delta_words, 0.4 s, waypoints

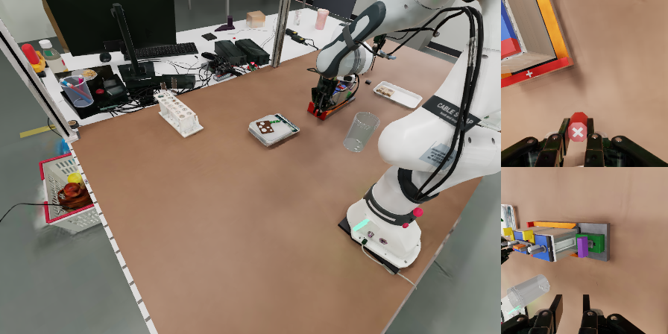R 653 442 1199, -32 78 -54, 61 61 51, 27. L 348 593 874, 2 100 2, 45 1 -89, 22. Camera 672, 6 75 66, 100 -8 0

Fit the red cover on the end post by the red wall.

R right 1 up 1 tipaway 0 open 1 L right 32 up 104 away 61 tipnear 1 ccw 11 tipleft 1 close 22
